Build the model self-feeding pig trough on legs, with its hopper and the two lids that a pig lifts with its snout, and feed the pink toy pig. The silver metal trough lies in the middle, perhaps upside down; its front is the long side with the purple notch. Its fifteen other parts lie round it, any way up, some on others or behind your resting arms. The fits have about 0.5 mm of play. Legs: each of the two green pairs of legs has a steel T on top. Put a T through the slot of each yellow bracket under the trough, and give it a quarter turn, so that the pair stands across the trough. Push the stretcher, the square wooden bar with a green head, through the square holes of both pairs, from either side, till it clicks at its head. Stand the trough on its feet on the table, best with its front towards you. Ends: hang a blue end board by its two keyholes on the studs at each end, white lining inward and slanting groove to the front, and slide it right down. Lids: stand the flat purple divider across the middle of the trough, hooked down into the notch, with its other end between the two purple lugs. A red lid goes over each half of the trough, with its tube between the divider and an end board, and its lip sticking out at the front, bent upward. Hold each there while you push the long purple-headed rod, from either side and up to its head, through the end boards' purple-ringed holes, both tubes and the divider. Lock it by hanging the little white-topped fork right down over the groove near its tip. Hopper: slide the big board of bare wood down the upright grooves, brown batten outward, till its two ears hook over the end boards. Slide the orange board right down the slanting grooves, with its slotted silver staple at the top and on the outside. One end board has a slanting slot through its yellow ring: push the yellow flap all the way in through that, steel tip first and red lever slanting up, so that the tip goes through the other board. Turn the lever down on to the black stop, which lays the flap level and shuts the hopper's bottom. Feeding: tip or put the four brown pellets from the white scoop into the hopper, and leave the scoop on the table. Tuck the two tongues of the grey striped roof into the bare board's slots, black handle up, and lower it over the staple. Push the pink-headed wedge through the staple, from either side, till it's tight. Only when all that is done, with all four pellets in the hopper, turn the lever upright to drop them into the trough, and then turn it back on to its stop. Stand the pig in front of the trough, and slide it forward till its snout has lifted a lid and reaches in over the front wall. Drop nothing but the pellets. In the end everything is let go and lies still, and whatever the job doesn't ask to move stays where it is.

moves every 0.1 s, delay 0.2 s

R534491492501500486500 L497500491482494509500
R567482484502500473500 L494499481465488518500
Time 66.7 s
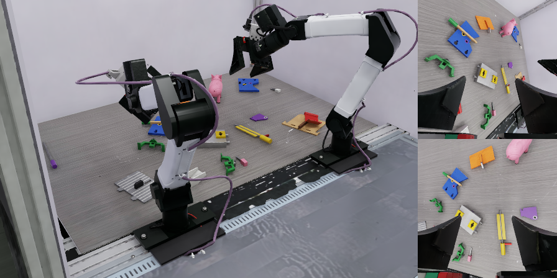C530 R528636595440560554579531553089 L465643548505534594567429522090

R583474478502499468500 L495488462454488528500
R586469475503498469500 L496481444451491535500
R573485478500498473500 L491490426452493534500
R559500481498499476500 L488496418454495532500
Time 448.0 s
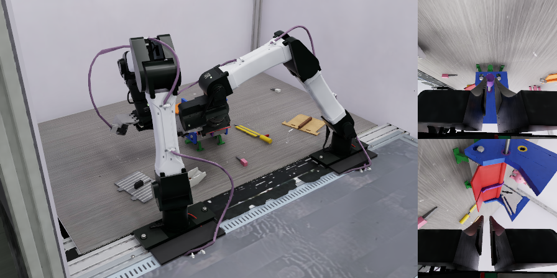C530 R508658547483564575468424557009 L469669546519597512450499587014

R501503496
R501505497
R501506498
R501504499
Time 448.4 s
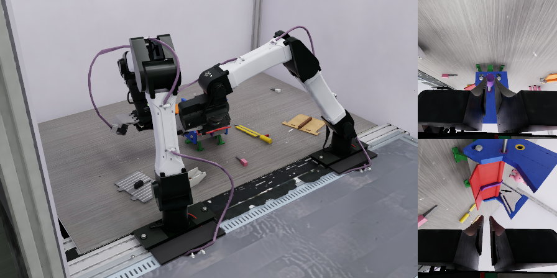C530 R508657546483564575468424557009 L469669546519597512450499587014

R501502500
hold
hold
hold
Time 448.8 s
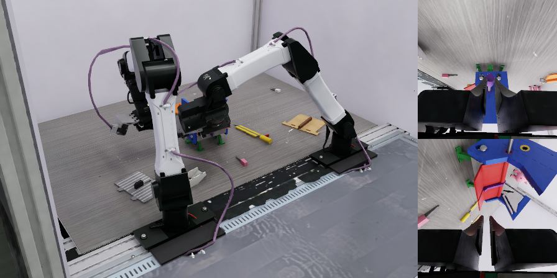C530 R508658546484564575467425557009 L469669546519597512450499587014

hold
L499500499500500500514
L499500500500500500508
L499500500500500500507
L497501499
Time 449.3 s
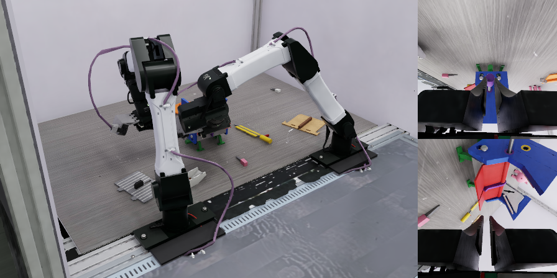C530 R508659546484564575467425557009 L470669546521597513451499587023

L495502498499499503500
L495502498499499503500
L495502498499499503500
L490502494
L487501491499500502500
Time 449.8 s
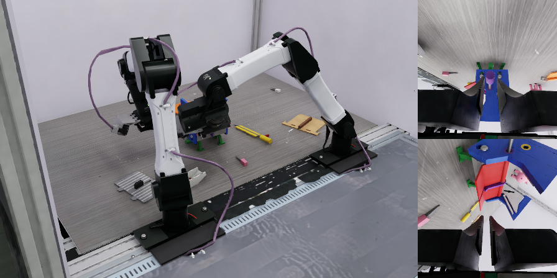C530 R508659546484564575467425557009 L470669546521597513451499587022

L485501489
L485499489
L487499489
L489498491
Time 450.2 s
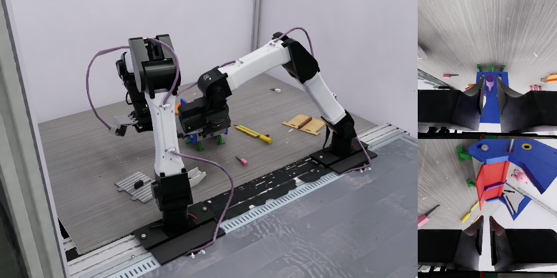C530 R508659546485564575467425557009 L467669545520597512451499587022

L489497492
L489496492
L489496492
L492496493
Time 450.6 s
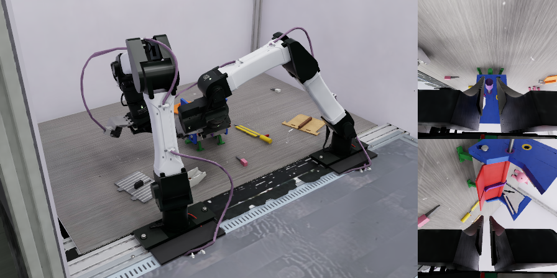C530 R508659546484564575467425557009 L464670543520597513451499587022

L495496495
L497496496
L497496496
L497496496
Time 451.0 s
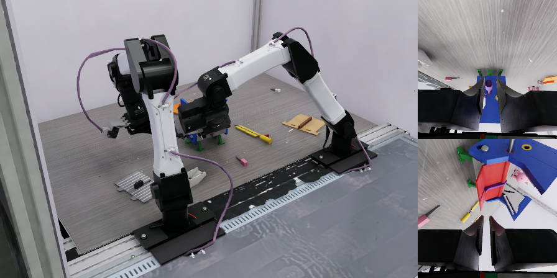C530 R508659546484564575467425557009 L463670543520597512452499588022

L497496496
L497496497500499500478
L497496498501499500478
L498496500501499501487
L499496501
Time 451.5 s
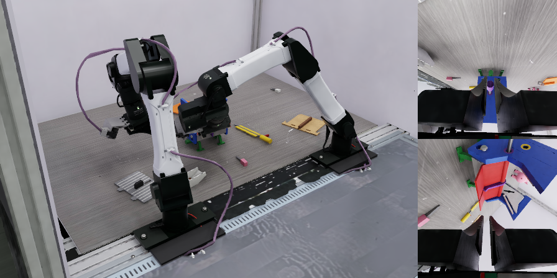C530 R508658546484564575467425558009 L462670542520597511451500587000

L500497501
L501497501
L501498501
hold
